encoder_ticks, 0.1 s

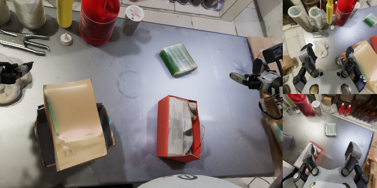R joints -86 -35 113 -124 -21 -5 70, 440 -327 283, 72 34 -60, 42 -91 -1, 104. L joints 88 -49 -117 -126 26 -8 -74, 427 343 285, 74 -30 -61, -34 -94 6, 99. Camera 139 210 857, 32 -30 -90, -7 -95 29
1071,1647,3331,634,1806,1997,2845,104,3053,1491,718,612,2349,1962,1203,99

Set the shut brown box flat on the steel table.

1074,1719,3367,662,1951,1877,2862,64,3184,1496,600,592,2195,1841,1162,57
